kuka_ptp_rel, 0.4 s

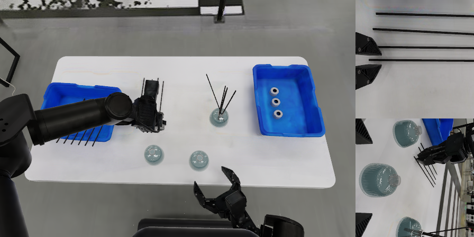R joints 1 -61 69 -128 -31 -5 -40, 282 -74 60, 79 44 -42, 49 -87 0, 103. L joints 96 143 72 -91 144 26 56, 463 119 28, 18 -1 -98, -5 -100 0, 15. Camera 151 -1 856, 39 4 -92, 3 -100 -3

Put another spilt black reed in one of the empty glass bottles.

R: PTP_REL {A1 -4.80, A2 8.87, A3 -1.30, A4 8.87, A5 -2.31, A6 3.03, A7 3.94}
R: GRIP(102.8)
L: PTP_REL {A1 0.78, A2 0.63, A3 -0.35, A4 1.17, A5 -0.72, A6 -0.14, A7 -0.90}
L: GRIP(15.6)
